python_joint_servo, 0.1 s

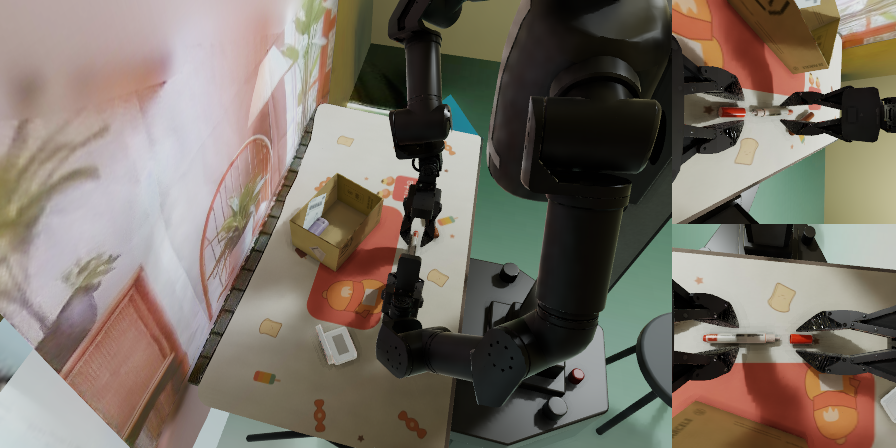R joints -66 -23 128 -105 -63 42 -15, 183 -47 27, -1 21 -98, 100 3 0, 27. L joints 5 34 -39 -69 -6 -25 -42, 187 62 25, 0 -83 -55, -100 0 0, 29. Camera 184 748 1093, 16 -59 -79, -97 -25 0
right.servo_j([-1.158, -0.401, 2.229, -1.832, -1.096, 0.727, -0.269])
right.gripper.move(0.027)
left.servo_j([0.083, 0.594, -0.686, -1.207, -0.097, -0.444, -0.741])
left.gripper.move(0.029)

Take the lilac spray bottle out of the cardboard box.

right.servo_j([-1.217, -0.504, 2.249, -1.951, -1.050, 0.673, -0.259])
right.gripper.move(0.053)
left.servo_j([0.171, 0.717, -0.643, -1.572, -0.119, -0.180, -0.724])
left.gripper.move(0.038)
